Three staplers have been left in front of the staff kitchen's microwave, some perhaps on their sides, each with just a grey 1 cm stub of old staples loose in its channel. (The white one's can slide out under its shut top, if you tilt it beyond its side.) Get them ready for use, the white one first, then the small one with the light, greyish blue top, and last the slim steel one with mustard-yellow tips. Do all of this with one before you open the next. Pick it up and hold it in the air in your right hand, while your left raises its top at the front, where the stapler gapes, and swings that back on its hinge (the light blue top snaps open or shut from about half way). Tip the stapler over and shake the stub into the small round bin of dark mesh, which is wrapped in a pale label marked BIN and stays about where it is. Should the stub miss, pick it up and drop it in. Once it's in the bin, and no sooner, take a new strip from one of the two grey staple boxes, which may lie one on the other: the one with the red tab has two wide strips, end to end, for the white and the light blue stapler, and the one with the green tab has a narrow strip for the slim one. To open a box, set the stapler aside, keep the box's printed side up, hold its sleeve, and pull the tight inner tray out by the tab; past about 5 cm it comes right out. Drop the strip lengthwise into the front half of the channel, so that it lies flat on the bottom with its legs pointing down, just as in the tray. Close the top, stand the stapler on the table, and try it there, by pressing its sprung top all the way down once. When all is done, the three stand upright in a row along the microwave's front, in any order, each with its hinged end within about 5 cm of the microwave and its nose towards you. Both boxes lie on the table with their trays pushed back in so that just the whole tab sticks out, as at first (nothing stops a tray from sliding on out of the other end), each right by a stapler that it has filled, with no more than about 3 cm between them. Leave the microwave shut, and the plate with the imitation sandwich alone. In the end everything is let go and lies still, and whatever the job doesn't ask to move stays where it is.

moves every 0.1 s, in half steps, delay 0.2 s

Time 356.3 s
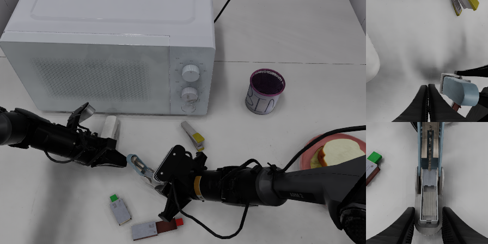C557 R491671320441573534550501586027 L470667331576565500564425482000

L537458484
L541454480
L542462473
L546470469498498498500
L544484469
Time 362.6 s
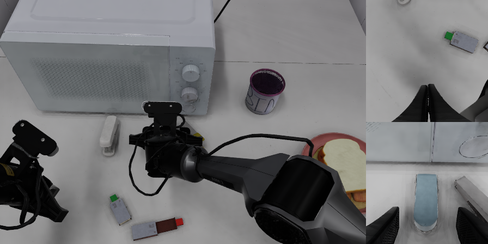C557 R493667353502575566600500497056 L443642304519594528582500442000

R502480502
R502488502
R502490504498502504460
R502492506500502504460
R502500508500502504460
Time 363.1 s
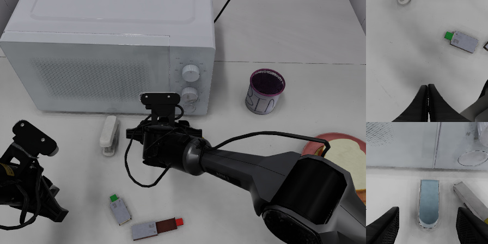C557 R493664352502577564600499498041 L443642304519594528582500442000

R503508510500502504477
R502518508500502504495
R500528506
R498536504
R498540500
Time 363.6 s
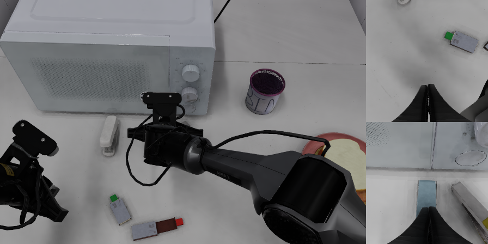C557 R494664353502577564600500497000 L443642304519594528582500442000

R500542500
R500544498
R502548496
R504550492
R505550490494498498500
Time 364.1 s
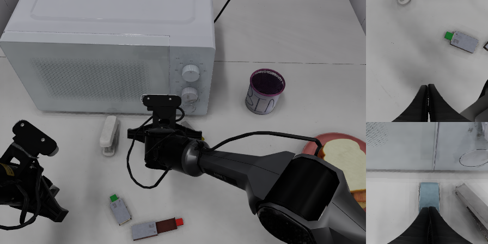C557 R493667354501575566600501496000 L443642304519594528582500442000

R505548488492500498500
R505546488492500498500
R507546488492500498500
R507546488492500498500
R507546488492498498500
